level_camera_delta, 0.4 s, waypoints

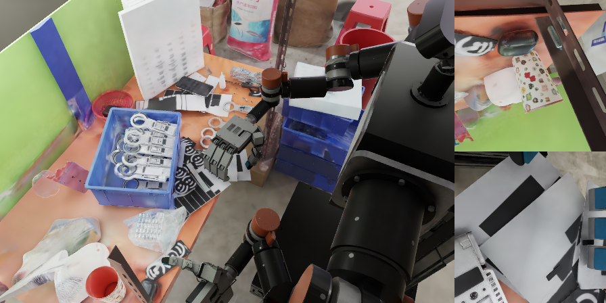R 39 1015 674, 2 99 -13, 95 2 32, 68, tips -100 -55 142, -118 -138 144, -91 -155 141, -63 -171 138. L -167 891 237, -84 33 42, -33 30 -90, 144, tips -105 35 147, -157 204 127, -127 222 126, -95 234 127. Camera 1039, 0 80 59, 100 0 0

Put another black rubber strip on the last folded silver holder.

R502472511500504500501i500500500m499499500r500499500 Lt500500500i500500500
